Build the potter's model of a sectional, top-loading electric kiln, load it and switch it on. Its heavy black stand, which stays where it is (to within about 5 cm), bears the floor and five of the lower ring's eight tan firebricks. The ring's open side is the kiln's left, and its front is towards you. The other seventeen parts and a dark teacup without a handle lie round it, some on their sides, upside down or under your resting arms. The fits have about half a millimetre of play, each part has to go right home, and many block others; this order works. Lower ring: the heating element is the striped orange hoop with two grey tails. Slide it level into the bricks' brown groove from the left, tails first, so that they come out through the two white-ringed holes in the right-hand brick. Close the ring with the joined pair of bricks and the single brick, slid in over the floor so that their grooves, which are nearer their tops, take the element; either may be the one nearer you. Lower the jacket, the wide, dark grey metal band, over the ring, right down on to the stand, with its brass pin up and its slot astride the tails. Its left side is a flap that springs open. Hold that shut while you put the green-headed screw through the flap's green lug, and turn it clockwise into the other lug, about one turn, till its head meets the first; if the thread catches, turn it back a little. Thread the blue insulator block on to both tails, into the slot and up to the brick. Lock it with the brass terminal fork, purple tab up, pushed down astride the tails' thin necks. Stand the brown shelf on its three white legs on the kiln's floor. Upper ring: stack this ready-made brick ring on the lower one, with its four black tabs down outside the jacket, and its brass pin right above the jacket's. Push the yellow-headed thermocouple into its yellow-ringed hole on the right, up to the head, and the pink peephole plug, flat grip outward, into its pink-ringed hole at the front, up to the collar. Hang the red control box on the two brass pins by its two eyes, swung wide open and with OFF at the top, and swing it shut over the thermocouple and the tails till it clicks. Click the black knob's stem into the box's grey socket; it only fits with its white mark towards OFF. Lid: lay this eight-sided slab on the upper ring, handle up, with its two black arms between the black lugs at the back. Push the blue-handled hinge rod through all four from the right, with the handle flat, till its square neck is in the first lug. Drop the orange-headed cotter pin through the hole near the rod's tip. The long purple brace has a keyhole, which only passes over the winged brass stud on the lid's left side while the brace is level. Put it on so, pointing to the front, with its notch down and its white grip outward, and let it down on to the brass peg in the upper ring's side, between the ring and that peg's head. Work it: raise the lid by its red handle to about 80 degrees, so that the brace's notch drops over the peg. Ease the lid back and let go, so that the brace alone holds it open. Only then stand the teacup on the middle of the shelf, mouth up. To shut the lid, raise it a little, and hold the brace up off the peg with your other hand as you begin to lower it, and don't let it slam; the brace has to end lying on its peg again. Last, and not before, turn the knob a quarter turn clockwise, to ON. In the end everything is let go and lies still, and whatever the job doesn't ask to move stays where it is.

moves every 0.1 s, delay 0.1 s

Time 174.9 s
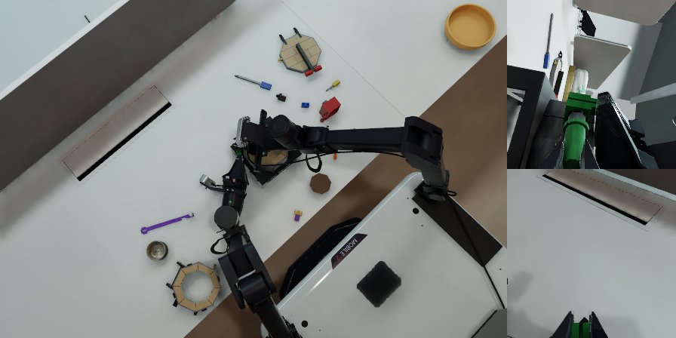C578 R482774329412547510511499599014 L488778321517500599483401503014

R500502496 L500497502502497501490
R500501496 L501500501502497501490
R500501496 L502502501502498501490
R500502496 L500504500
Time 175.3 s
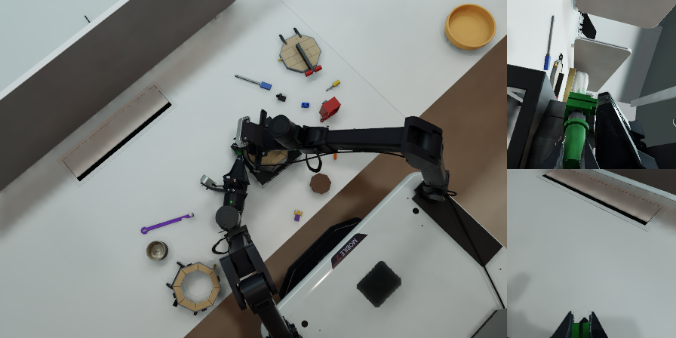C578 R482774329412547510511499599014 L489778321515501599483401503014

R500502496 L498506500
R500502496 L495504500
R500502496 L492502500
R500502496 L495501501
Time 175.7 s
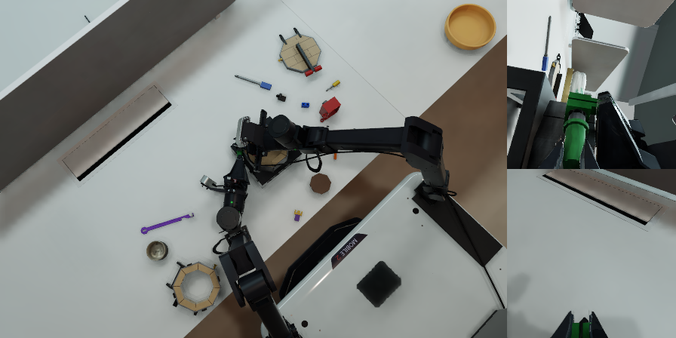C578 R482774329412547510511499599014 L489778321516499599484401501014

R500502496 L498500500
R500502496 L498500501502498521490
R500502496 L497500501505497542490
R500502496 L497500501506497555490
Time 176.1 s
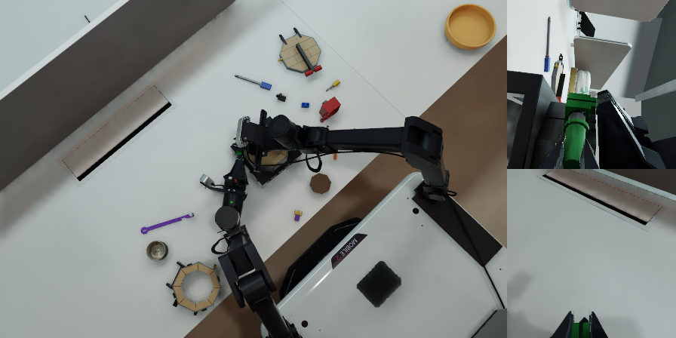C578 R482774329412547510511499599014 L488779321516500599498400500014

R500502496 L496500501507497559490
R500501496 L496499501507497559490
R500502496 L497498501508498560490
R500502496 L497497501508498560490
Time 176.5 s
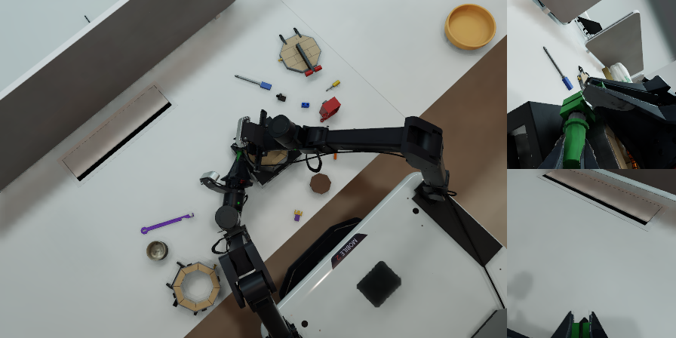C578 R482774329412547510511499599014 L487780322516502599563422492014

R500502496 L497496501508498561490
R500502496 L497496502509498560490
R500502496 L498496502509498560490
R500502496 L499495502509499561490
